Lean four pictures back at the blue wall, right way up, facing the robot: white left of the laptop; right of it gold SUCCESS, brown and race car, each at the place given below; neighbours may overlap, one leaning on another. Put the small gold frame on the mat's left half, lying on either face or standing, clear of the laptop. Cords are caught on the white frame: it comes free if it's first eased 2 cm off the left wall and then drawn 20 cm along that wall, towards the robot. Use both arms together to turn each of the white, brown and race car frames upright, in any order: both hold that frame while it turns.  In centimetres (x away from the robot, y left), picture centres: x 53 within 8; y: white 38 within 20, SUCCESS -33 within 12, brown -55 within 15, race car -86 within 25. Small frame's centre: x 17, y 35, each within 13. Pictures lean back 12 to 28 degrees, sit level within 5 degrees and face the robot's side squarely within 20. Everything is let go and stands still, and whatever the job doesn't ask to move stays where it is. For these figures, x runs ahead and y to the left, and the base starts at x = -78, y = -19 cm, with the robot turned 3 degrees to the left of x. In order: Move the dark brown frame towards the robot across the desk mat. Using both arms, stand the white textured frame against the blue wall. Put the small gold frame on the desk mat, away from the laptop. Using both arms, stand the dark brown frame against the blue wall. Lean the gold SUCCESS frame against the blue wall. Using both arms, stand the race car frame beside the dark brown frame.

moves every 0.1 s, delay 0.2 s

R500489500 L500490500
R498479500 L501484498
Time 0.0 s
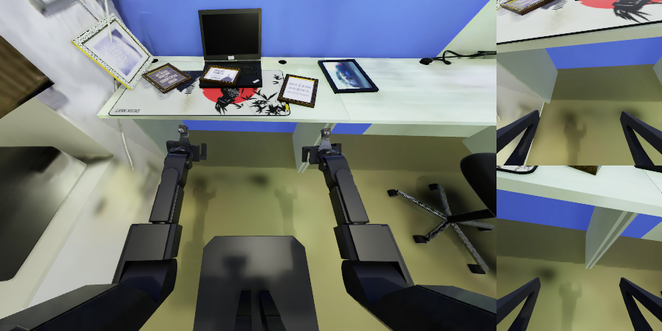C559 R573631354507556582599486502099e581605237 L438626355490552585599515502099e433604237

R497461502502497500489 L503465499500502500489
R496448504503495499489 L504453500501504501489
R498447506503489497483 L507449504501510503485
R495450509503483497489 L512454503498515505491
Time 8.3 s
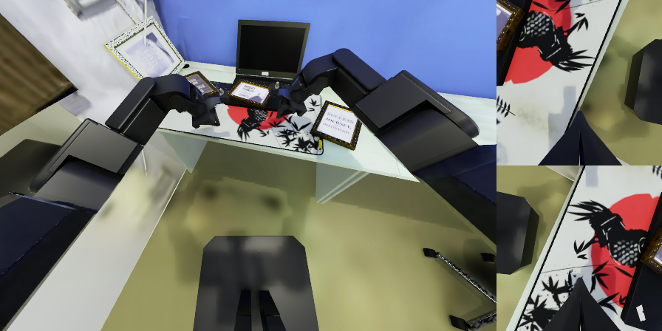C560 R528601365455589505485487598000e592554305 L473601356540589523515518403000e406568288

B520495511
B520494510
B520494510
B520495511
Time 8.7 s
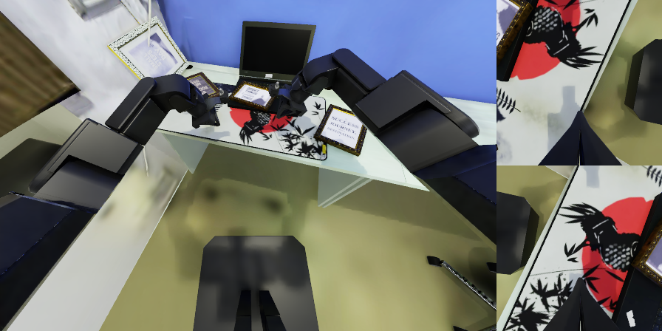C560 R526597361455589504483487598000e592550303 L471597352540589524517518403000e406564282

B520495511
B519495511
B519495511
B519495510
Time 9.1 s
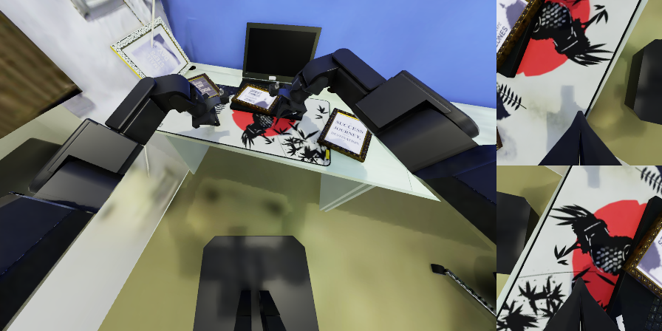C560 R524599362455589504483487598000e589552303 L469599352540589523517518403000e404566283

B520495510
B520495511
B520495511
B520495511
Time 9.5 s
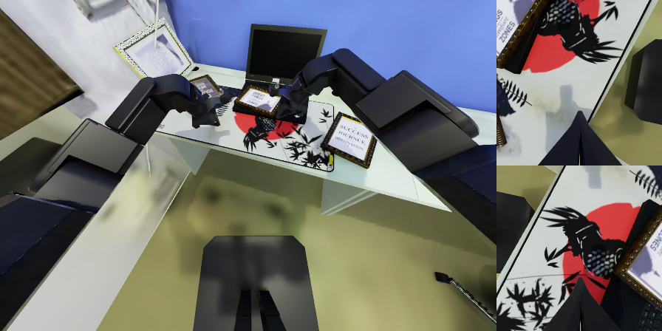C560 R528600357455589505484487598000e593553298 L473600347540589523516518403000e407567278

B520496511
B520496511
B520496511
B520496511
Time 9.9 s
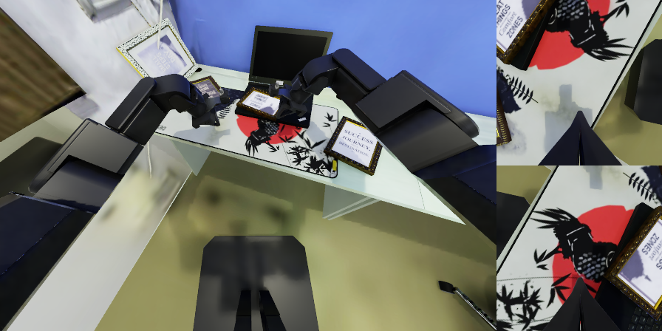C560 R529599360455589505484487598000e594552302 L474599351540589523516518403000e408566282

B520496511
B520496510
B520496510
B520496511
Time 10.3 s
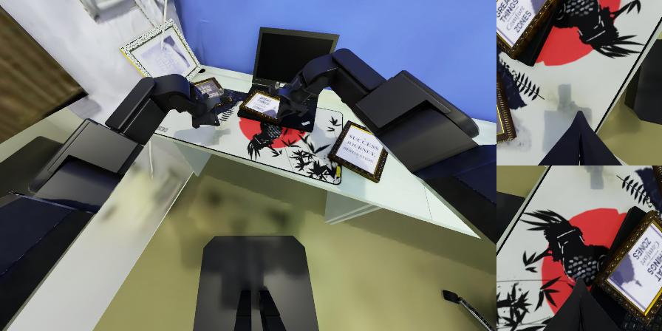C560 R524600360455589505484487598000e589553302 L469600351540589523516518403000e403567283

B520496511
B520496511
B520496511
B520496511
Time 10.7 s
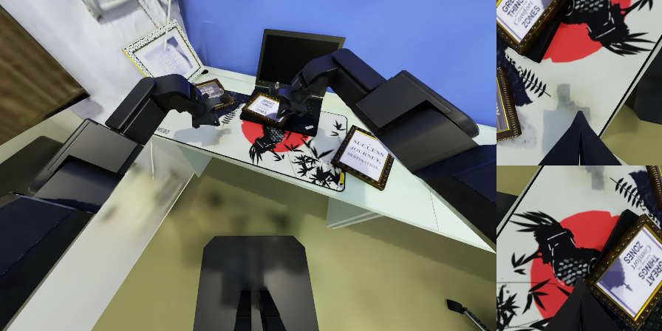C560 R526600361455589505484487598000e591553302 L471600351540589523516518403000e405567283

B520496510
B520496510
B520496510
B520496511
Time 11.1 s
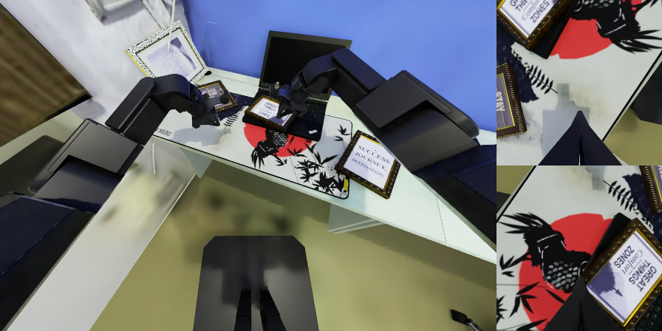C559 R526599365455589505485487598000e590551305 L471598356540589523515518403000e404566288

B520496511
B520496511
B520496511
B520496511
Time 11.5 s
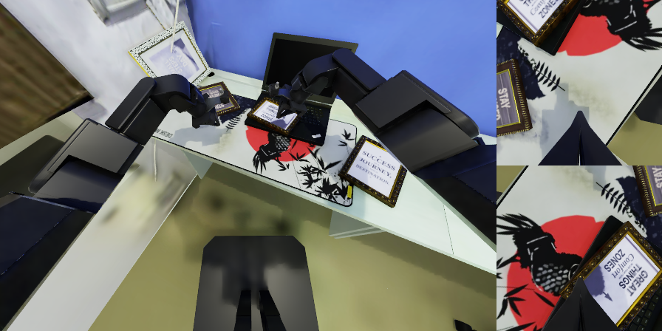C560 R529600359455589505484487598000e594553301 L474600350540589523516518403000e408567281

B520496511
B520496511
B520496510
B520496510
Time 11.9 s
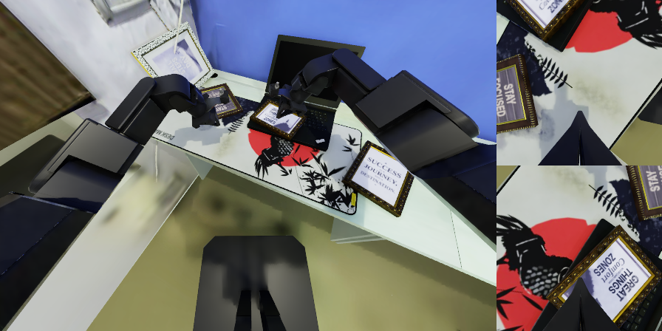C560 R523599363455589505484487598000e588552304 L468599353540589523516518403000e402566285

B520496510
B520496511
B521496511
B521496511
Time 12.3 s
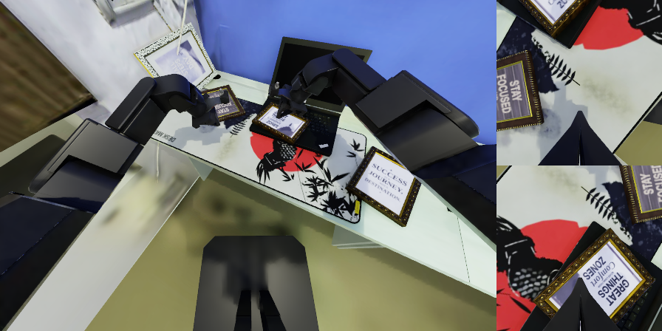C561 R528596356455589505485487598000e592549297 L473596347540589523515518403000e406563279

B521496511
B520496511
B520496511
B520496511
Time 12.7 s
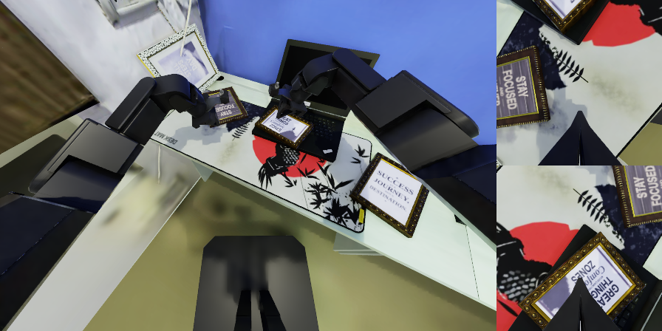C560 R524598362455589504483487598000e589551304 L469598352540589523517518403000e403565283

B520496511
B520496510
B520496510
B520496510
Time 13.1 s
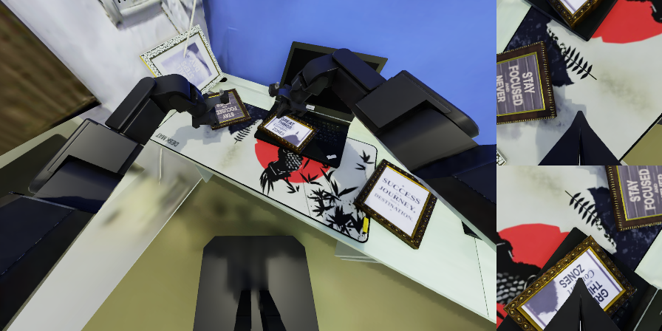C560 R525599362455589505484487598000e590552303 L470599352540589523516518403000e404566283

B520496511
B520496511
B520496511
B520496511
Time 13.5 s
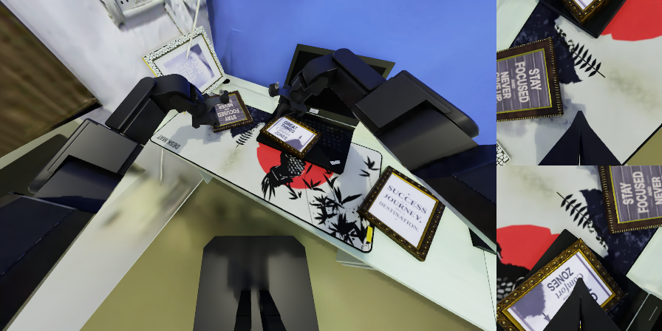C560 R527599360455589505484487598000e592552301 L472599351540589523516518403000e406566282

B520496511
B520496511
B520496511
B520496511
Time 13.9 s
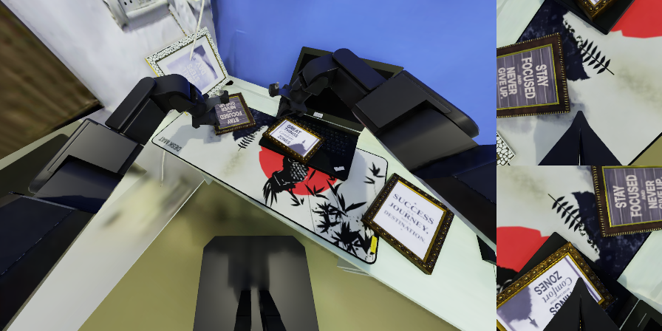C560 R527600362455589504483487598000e593553304 L473599352540589524517518403000e407567282

B520496511
B521496511
B521496510
B521496510
